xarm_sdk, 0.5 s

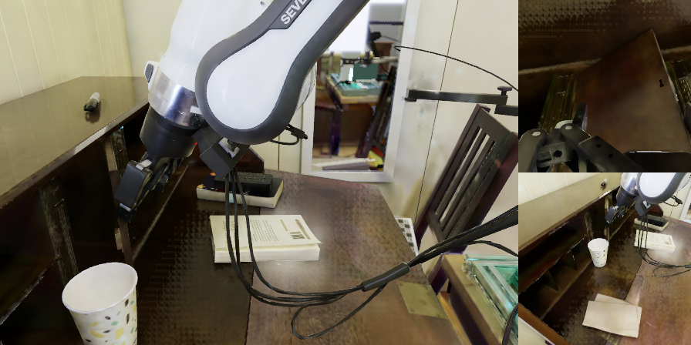R 661 -87 154, 46 -8 -88, 17 99 0, 88. Camera 443 396 428, 7 -91 -41, -100 -8 0
arm.set_servo_cartesian([661.0, -87.2, 154.2, -179.8, 27.8, 170.6])
arm.set_gripper_position(850)

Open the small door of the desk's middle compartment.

arm.set_servo_cartesian([637.1, -85.7, 155.4, -179.6, 28.0, 169.2])
